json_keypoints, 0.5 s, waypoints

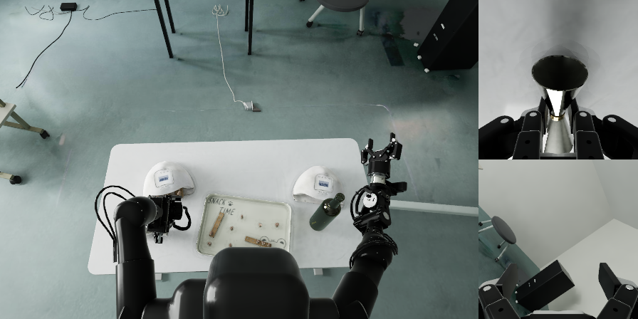R 620 -526 294, 97 -22 14, -24 -51 82, 87. L 315 352 24, -5 42 -91, -100 -9 1, 23. Camera 13 0 1235, 47 1 -88, 2 -100 0
{"right": {"points": [503.6, -499.9, 276.8, 632.3, -498.2, 249.7, 606.9, -553.3, 338.2]}, "left": {"points": [320.0, 301.8, 132.9, 293.0, 350.0, 24.3, 336.1, 354.0, 23.9]}}

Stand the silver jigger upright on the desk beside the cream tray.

{"left": {"points": [330.6, 291.9, 202.9, 313.2, 341.1, 94.2, 336.2, 343.3, 94.0]}}
